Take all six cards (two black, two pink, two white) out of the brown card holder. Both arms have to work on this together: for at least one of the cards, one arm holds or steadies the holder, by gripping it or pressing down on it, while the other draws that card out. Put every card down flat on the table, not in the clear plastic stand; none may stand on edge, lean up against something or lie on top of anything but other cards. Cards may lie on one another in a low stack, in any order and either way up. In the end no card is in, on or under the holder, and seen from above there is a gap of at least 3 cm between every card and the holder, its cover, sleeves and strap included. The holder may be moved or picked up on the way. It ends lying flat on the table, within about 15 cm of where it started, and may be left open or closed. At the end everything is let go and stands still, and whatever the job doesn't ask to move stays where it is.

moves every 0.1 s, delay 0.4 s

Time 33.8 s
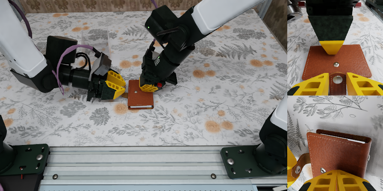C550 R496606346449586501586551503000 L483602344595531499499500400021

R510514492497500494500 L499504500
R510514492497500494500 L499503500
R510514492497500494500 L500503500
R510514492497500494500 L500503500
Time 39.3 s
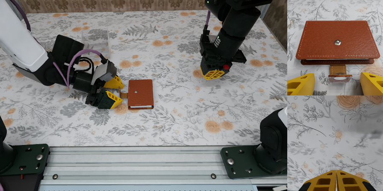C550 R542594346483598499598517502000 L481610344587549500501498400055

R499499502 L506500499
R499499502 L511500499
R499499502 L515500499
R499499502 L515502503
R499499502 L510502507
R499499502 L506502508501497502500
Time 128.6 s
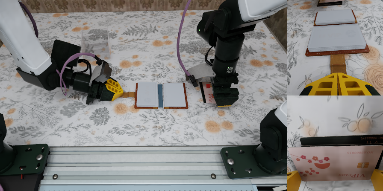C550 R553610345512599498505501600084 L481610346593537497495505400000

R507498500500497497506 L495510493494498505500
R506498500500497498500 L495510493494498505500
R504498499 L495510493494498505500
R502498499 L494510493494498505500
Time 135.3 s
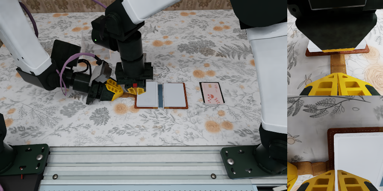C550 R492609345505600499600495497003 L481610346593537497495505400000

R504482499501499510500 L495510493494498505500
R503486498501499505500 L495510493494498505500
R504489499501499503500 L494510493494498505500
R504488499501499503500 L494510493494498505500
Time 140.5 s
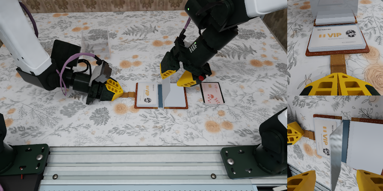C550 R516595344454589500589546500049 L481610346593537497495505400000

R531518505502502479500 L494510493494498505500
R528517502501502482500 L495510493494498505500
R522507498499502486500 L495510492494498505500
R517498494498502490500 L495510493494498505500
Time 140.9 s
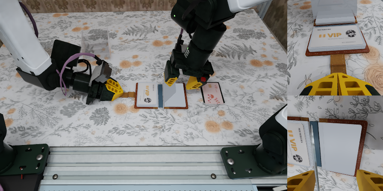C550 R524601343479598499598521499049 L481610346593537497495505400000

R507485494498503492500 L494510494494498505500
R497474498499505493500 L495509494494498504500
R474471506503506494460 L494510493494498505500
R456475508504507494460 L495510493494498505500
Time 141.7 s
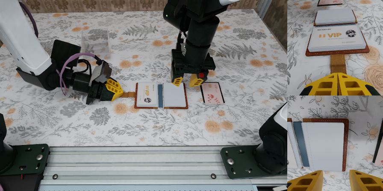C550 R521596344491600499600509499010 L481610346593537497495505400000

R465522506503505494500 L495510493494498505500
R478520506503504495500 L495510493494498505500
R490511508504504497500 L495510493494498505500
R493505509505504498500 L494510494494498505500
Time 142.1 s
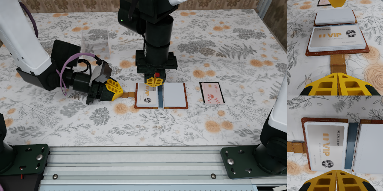C550 R502600344496600497600504501000 L481610346593537497495505400000

R494501509506503499500 L494510494494498505500
R495500509506503499500 L494510493494498505500
R495501508506503499500 L495510493494498505500
R495501508505503499500 L495510493494498505500
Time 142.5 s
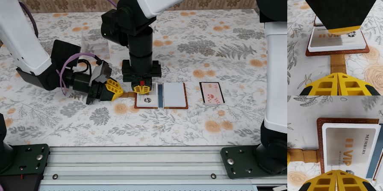C550 R496606343500600494600500500000 L481610346593537497495505400000

R495501507504502499500 L495510493494498505500
R497501505503502499500 L494510493494498505500
R500501502 L494510494494498505500
L494510494494498505500
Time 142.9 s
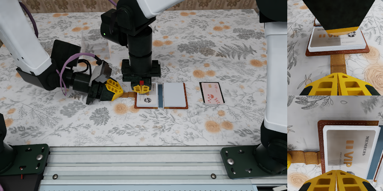C550 R495606344500600497600500499000 L481610346593537497495505400000

L495510493494498505500
L495510493494498505500
L494510493494498505500
R501506499 L494510493494498505500
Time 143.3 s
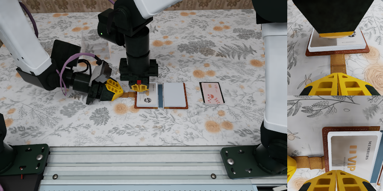C550 R494606345501600500600499497000 L481610346593537497495505400000

R501511499 L494510493494498505500
R501515499 L495510493494498505500
R503518498 L495510494494498505500
R504515497 L495509494494498505500
R504510497 L494510493494498505500
R508506496 L494510493494498505500
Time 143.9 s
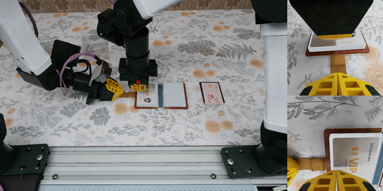C550 R493607346500600501600500497000 L481610346593537497495505400000

R512506496 L494510493494498505500
R515506495 L495510494494498505500
R519506495 L495510493494498505500
R522506494 L494510493494498505500
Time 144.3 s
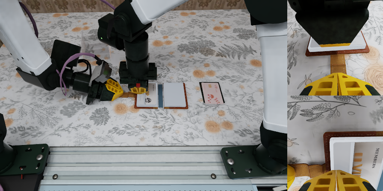C550 R494609346500600501600500497000 L481610346593537497495505400000

R525506492497499497500 L494510493494498505500
R528506492496499496500 L494510494494498505500
R530506491496499495500 L495510493494498505500
R530507491495499494500 L495510493494498505500
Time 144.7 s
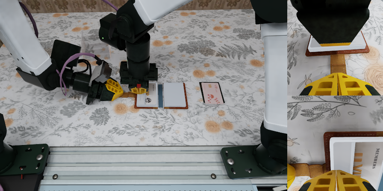C550 R494609346497600503600503497000 L481610346593537497495505400000

R531507491495499494500 L494510493494498505500
R531507491495499494500 L494510494494498505500
R531507491495499494500 L494510494494498505500
R529507491495499494500 L495510493494498505500
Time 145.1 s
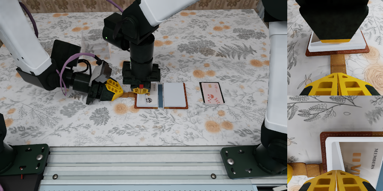C550 R495609346495600504600505497000 L481610346593537497495505400000

R526507491495498494500 L495510492494498505500
R525507490495498493500 L495510493494498505500
R525507490495499493500 L494510494494498505500
R524507490494499493500 L495509494494498504500
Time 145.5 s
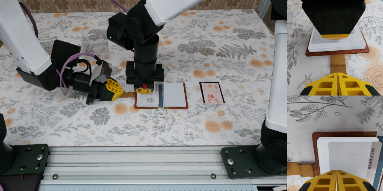C550 R497609346495600504600506496000 L481610346593537497495505400000

R523506491495499493500 L494510493494498505500
R521506491495499493500 L495510493494498505500
R521507491495499493500 L495510494494498505500
R520506491495499494500 L495510494494498505500
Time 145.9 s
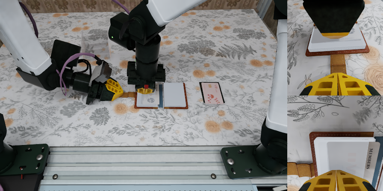C550 R498609346494600504600506497000 L481610346593537497495505400000

R519506491495500494500 L494510493494498505500
R518506491495500494500 L494510493494498505500
R517506491495500494500 L494510493494498505500
R517506491495500494500 L494510493494498505500
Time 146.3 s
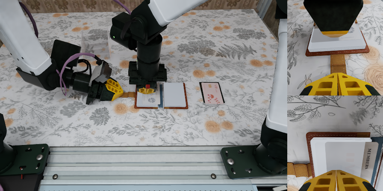C550 R499609346495600504600506498000 L481610346593537497495505400000

R517506491495500494500 L495510493494498505500
R517506491495500494500 L495510493494498505500
R517506491495500494500 L495510494494498505500
R517506491495500494500 L494510494494498505500
R517506491495500494500 L494510494494498505500
R517506491495500494500 L494510493494498505500
R517506491495500494500 L495510493494498505500
R517506491495500494500 L495510493494498505500
R519505491495500494500 L494510493494498505500
R521504491495500494500 L494510493494498505500
R521504490495500494500 L494510493494498505500
R519504490496500493500 L495510493494498505500
R517504491496500494500 L495510494494498505500
R516504491496499494500 L495510494494498505500
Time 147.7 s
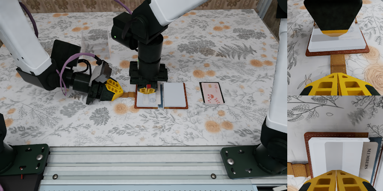C550 R499609346494600504600506498000 L481610346593537497495505400000

R516504491496499494500 L494510494494498505500
R516504491496499494500 L494510493494498505500
R516504491496500494500 L494510493494498505500
R514504491496500494500 L494510493494498505500
R512504492497500495500 L495510493494498505500
R509504494497500496500 L495510493494498505500
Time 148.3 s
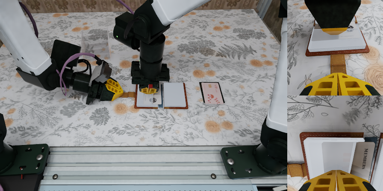C550 R501609346495600503600505498000 L481610346593537497495505400000

R509504494497500496500 L495510493494498505500
R508504494497500496500 L494510494494498505500
R508504494497500496500 L494510494494498505500
R507504495498500496500 L494510494494498505500
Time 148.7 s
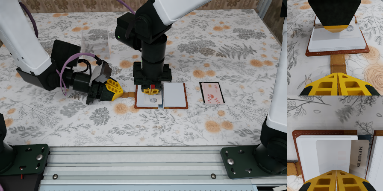C550 R502609345496600502600504498000 L481610346593537497495505400000

R507504494498500496500 L495510493494498505500
R507504495498500496500 L495510492494498505500
R507504495498500496500 L494510492494498505500
R507504495498500496500 L494510494494498505500
R507504495498500496500 L495509495494498504500
R507504495498500497500 L495509494494498505500
R507504495498500496500 L495510492494498505500
R507504495498500497500 L495510493494498505500
R506504495498500497500 L494510494494498505500
R506504495498500497500 L495509494494498505500
R506504495498500497500 L494510493494498505500
R506498497498500497500 L494510493494498505500
R506492499498500497500 L494510493494498505500
R507485499498500497540 L495510493494498505500
R505479500499500498540 L495510493494498505500
R496478504501487501540 L494510494494498505500
R485478507501473506540 L494510494494498505500
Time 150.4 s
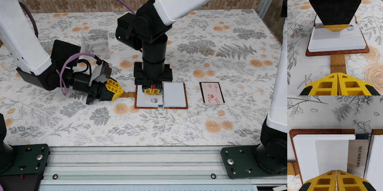C550 R504609344498600501600502497000 L481610346593537497495505400000

R482478510501456507540 L494510493494498505500
R479478513501443508528 L495510493494498505500
R480482515501430508512 L495510493494498505500
R481485515500421508505 L495510493494498505500
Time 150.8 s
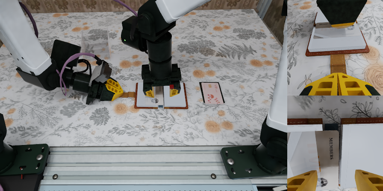C550 R512608341510599494599490505065 L481610346593537497495505400000

R482491515500420507500 L494510493494498505500
R482494515500422507500 L494510494494498505500
R481496515501431507500 L494510494494498505500
R481499513501439507500 L494510493494498505500
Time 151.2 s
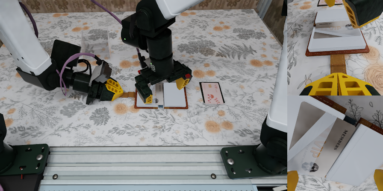C550 R513606341514599493580493560093 L481610346593537497495505400000

R479498512503458508500 L495510493494498505500
R476497512504474509500 L495510493494498505500
R472495514506486510500 L495510493494498505500
R471495514507492511500 L494510493494498505500
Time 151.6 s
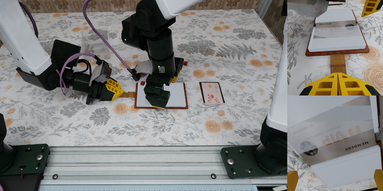C550 R515606342518598496525500597093 L481610346593537497495505400000

R470495513507495511500 L494510494494498505500
R470495513507497511500 L494510494494498505500
R472495512506498511500 L495510493494498505500
R476494512506500510500 L495510493494498505500
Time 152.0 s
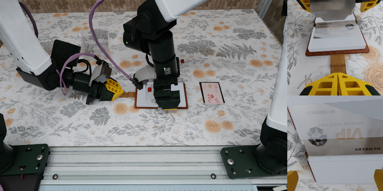C550 R517607342520598496506503600093 L481610346593537497495505400000

R482495511504500508500 L495510493494498505500
R488496506502501505500 L494510493494498505500
R494497502501501503500 L494510493494498505500
R497498500 L494510494494498505500
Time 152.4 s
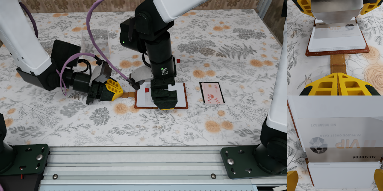C550 R512607343515599501502499600093 L481610346593537497495505400000

R500499498 L495510494494498505500
R500499498 L495510493494498505500
R500499498 L495510493494498505500
R500499498 L494510493494498505500
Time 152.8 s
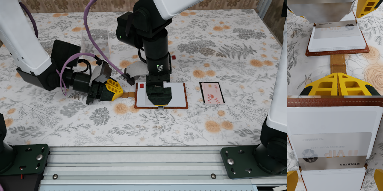C550 R510606346511599504502496600093 L481610346593537497495505400000

L494510494494498505500
L494510493494498505500
L494510493494498505500
L495510493494498505500
L495510493494498505500
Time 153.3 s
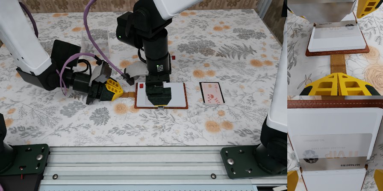C550 R509606345511599503502497600093 L481610346593537497495505400000

L495510493494498505500
R501503499499500499500 L494510494494498505500
R501506499499500498500 L494510494494498505500
R501508499498499497500 L494510493494498505500
R501510499497499497500 L495510493494498505500
R501513499497499496500 L495510493494498505500
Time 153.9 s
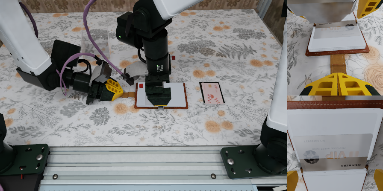C550 R509606345511599503503497600093 L481610346593537497495505400000

R502516498496499495500 L495510494494498505500
R503517497496499495500 L494510493494498505500
R503515497496499495500 L494510493494498505500
R503512498497499496500 L494510493494498505500
R503511498497499496500 L495510494494498505500
R503511498497499496495 L495510494494498505500
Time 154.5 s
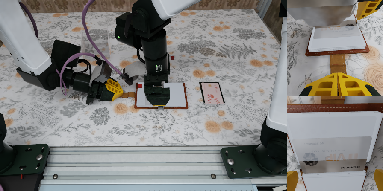C550 R509607345511599503503497600093 L481610346593537497495505400000

R503511498497499496495 L494510493494498505500
R504509497498499497494 L494510493494498505500
R503505498498499498494 L494510493494498505500
R503504498499500498494 L495510493494498505500
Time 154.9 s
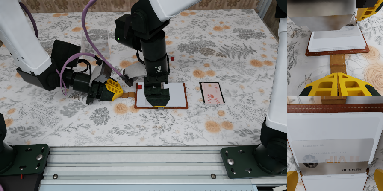C550 R508608345512599502502498600091 L481610346593537497495505400000

R503504499499500498494 L495510493494498505500
R503504500500500498495 L494510494494498505500
R503504501 L494510494494498505500
R503504501 L494510493494498505500
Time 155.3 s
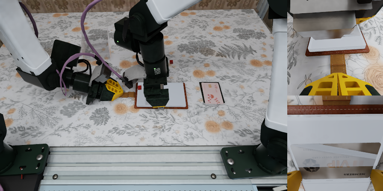C550 R508609345513599500502500600083 L481610346593537497495505400000

R503504501 L495510492494498505500
R502503501 L495510493494498505500
R503503501 L495510494494498505500
R503503501 L495509494494498504500
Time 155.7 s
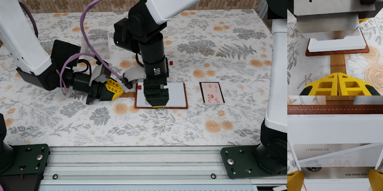C550 R508609344514599500502500600079 L481610346593537497495505400000

R503503500 L494510493494498505500
R502504500 L494510493494498505500
R503503500 L495510494494498505500
R503503501 L495510494494498505500
R503503501 L495510493494498505500
R502503500 L494510493494498505500
R503503500 L494510493494498505500
R503503501 L494510494494498505500
R503503501 L495510493494498505500
R502503501 L495510493494498505500
R502503500 L494510493494498505500
R502503501 L494510494494498505500
R502499502501500501514 L494510494494498505500
R501495503502501502514 L495510493494498505500
R500492504503501503510 L495510492494498505500
R498488506504501505500 L495510493494498505500
R498491505504501504500 L494510494494498505500
R499494504503500503500 L495509494494498505500
R500497503502500502500 L494510493494498505500
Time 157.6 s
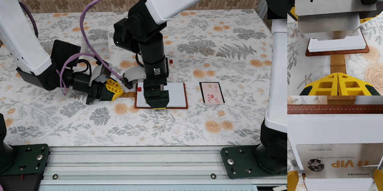C550 R508609344514599499502500600092 L481610345593537497495505400000

R500497503 L494510493494498505500
R500497503 L494510493494498505500
R500497503 L495510493494498505500
R500497503 L495510493494498505500
R500497503 L495510494494498505500
R500497503 L494510494494498505500
R500497503 L494510493494498505500
R500497503 L494510493494498505500
R500497503 L495510493494498505500
R500497503 L495510493494498505500
R500497502 L495510493494498505500
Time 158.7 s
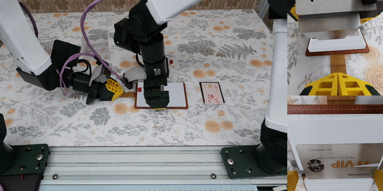C550 R508609344513599500502500600092 L481610345593537497495505400000

R500497501 L494510494494498505500
R499497501 L494510494494498505500
R499497500 L494510493494498505500
R499497500 L495510493494498505500
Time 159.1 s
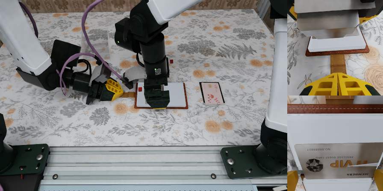C550 R509609345512599500502499600093 L481610345593537497495505400000

R501498501500501499500 L495510493494498505500
R503499501 L495510493494498505500
R503502501 L494510493494498505500
R503504501499502498500 L494510494494498505500
R503504500499501498500 L494510494494498505500
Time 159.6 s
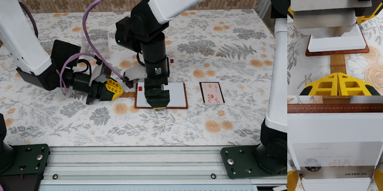C550 R509609345512599501502499600093 L481610345593537497495505400000

R502504500 L495510493494498505500
R502504500499501498495 L495510493494498505500
R502504500499501498495 L495510493494498505500
R502504499498501498494 L494510494494498505500
R502504499498501498494 L494510494494498505500
R502504499498501498494 L494510493494498505500
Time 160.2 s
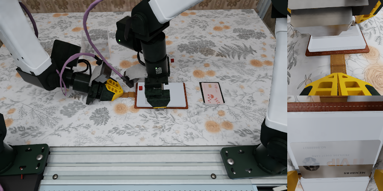C550 R509609345512599501502499600091 L481610345593537497495505400000

R502504499499501498494 L495510493494498505500
R501504500 L495510493494498505500
R500504500 L494510493494498505500
R501504500 L494510493494498505500
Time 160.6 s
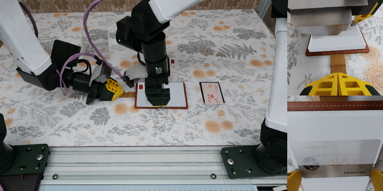C550 R509609345512599501503499600083 L481610345593537497495505400000

R501503500 L494510493494498505500
R501503500 L495510493494498505500
R501503500 L495510494494498505500
R501503500 L495510494494498505500
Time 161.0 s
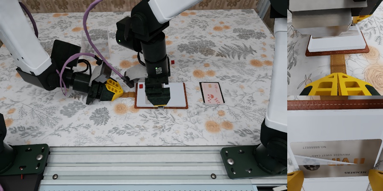C550 R509609345513599500503500600079 L481610345593537497495505400000

R500503500 L494510494494498505500
R500503500 L494510493494498505500
R501503500 L494510493494498505500
R501503500 L495510493494498505500
R501503500 L495510493494498505500
R500502500 L494510493494498505500
R500503500 L494510494494498505500
R501503500 L494510494494498505500
R500502500 L495510493494498505500
R500502500 L495510493494498505500
R500503500 L495510493494498505500
R501503500 L494510494494498505500
R500503500500501500514 L494510493494498505500
R500502500500500500514 L494510493494498505500
R500502499500500500509 L495510493494498505500
R499499498 L495510493494498505500
R498496499 L494510493494498505500
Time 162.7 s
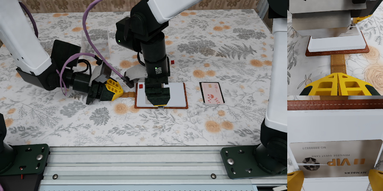C550 R509609345514599500503500600082 L481610345593537497495505400000

R498496499 L494510494494498505500
R498496499500500502485 L494510494494498505500
R498496499500500502485 L495510493494498505500
R498496499500500502491 L495510493494498505500
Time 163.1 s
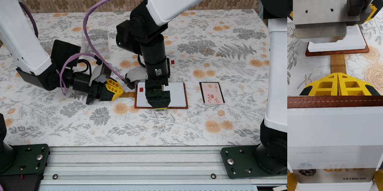C550 R510611346516599499504500600093 L481610345593537497495505400000

R498496499500500501492 L495510493494498505500
R499496500500500501492 L494510494494498505500
R499496500500500501492 L494510494494498505500
R499497500 L494510493494498505500
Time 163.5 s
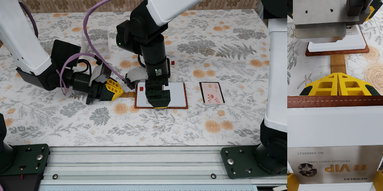C550 R510611346516599500504500600086 L481610345593537497495505400000

R499497500 L495510493494498505500
R499497500 L495510493494498505500
R499498500 L494510493494498505500
R499498500 L494510493494498505500
L494510494494498505500
L495510493494498505500
L495510493494498505500
